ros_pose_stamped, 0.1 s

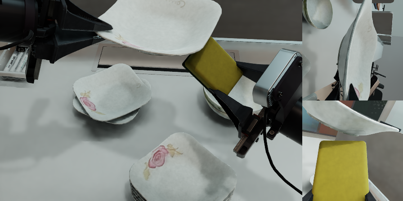R 346 -110 260, 58 81 4, 74 -55 37, 47. L 340 68 341, 39 -83 -39, 19 -34 92, 10. Camera -25 -28 609, 67 5 -74, 8 -100 0
right_pose: {position: {x: 0.3460, y: -0.1099, z: 0.2601}, orientation: {x: -0.545, y: -0.427, z: -0.693, w: 0.202}}
right_gripper: {position: 0.0470}
left_pose: {position: {x: 0.3401, y: 0.0683, z: 0.3407}, orientation: {x: 0.810, y: 0.194, z: 0.114, w: 0.541}}
left_gripper: {position: 0.0096}

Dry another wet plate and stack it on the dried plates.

right_pose: {position: {x: 0.3471, y: -0.1100, z: 0.2630}, orientation: {x: -0.541, y: -0.424, z: -0.698, w: 0.199}}
right_gripper: {position: 0.0024}
left_pose: {position: {x: 0.3393, y: 0.0669, z: 0.3380}, orientation: {x: 0.812, y: 0.194, z: 0.106, w: 0.540}}
left_gripper: {position: 0.0000}
